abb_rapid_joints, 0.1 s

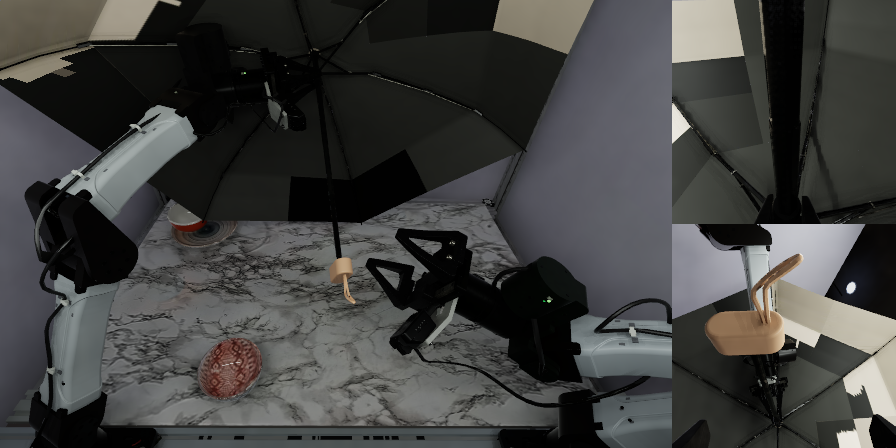R joints 63 62 27 56 -10 -99, 138 -73 364, 27 89 37, -33 -27 90, 94. L joints -26 124 138 -8 48 108, 461 36 493, 27 -96 7, 39 4 -92, 17. Camera -166 5 668, 77 -2 -64, 0 -100 2
T_ROB_R: MoveAbsJ [62.8,62.4,27.2,56.4,-9.8,-99.3], vmax, fine, tool0;
T_ROB_R: g_MoveTo 94.0;
T_ROB_L: MoveAbsJ [-25.6,124.2,138.3,-8.4,48.3,107.6], vmax, fine, tool0;
T_ROB_L: g_MoveTo 17.0;

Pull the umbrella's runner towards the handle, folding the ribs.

T_ROB_R: MoveAbsJ [65.4,66.2,25.1,61.1,-4.8,-103.1], vmax, fine, tool0;
T_ROB_R: g_MoveTo 94.6;
T_ROB_L: MoveAbsJ [-25.8,124.0,139.4,-8.0,47.6,107.0], vmax, fine, tool0;
T_ROB_L: g_MoveTo 0.0;
